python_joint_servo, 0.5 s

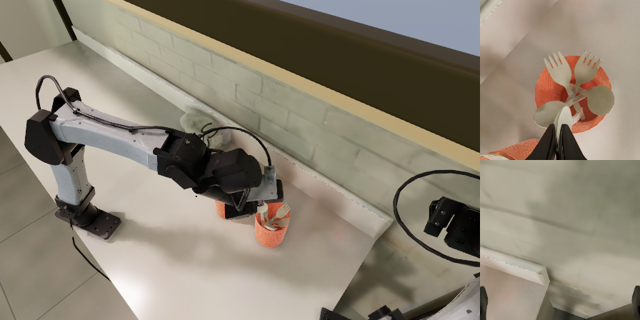R joints -42 39 64 -67 -34 -25, 189 -446 311, 83 0 -56, -2 -100 -3, 98. L joints -80 111 98 -42 -21 -3, 150 -80 189, 45 -46 -77, -87 -42 -25, 5. Camera -171 -170 713, 61 26 -75, 39 -92 0
right.servo_j([-0.740, 0.686, 1.119, -1.172, -0.591, -0.434])
right.gripper.move(0.098)
left.servo_j([-1.393, 1.941, 1.713, -0.734, -0.364, -0.061])
left.gripper.move(0.005)

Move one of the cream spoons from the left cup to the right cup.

left.servo_j([-1.392, 1.950, 1.616, -0.603, -0.360, -0.063])
left.gripper.move(0.000)
